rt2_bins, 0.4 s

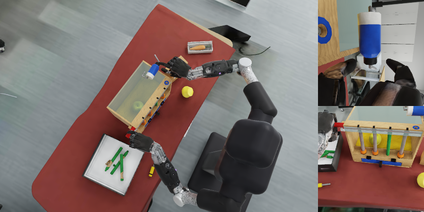R 514 -252 258, 96 0 -27, 27 -5 96, 50, tips 19 3 142, 22 76 147, 4 36 87, -12 31 84, -31 30 83. L 516 122 222, 85 -15 -50, 49 -11 86, 18, tips 14 23 140, 12 65 145, 15 37 84, 30 31 80, 47 27 75. Camera 324 192 1409, 10 -21 -97, -91 -42 0

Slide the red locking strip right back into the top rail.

0 147 128 121 128 128 126 140 128 128 128 128 128 128 128 128 128 128 128 128 128 128 128 128 128 128 128 128 128 255 128 128 128 128 128 128 128 128 128 128 128 128 128 128 128
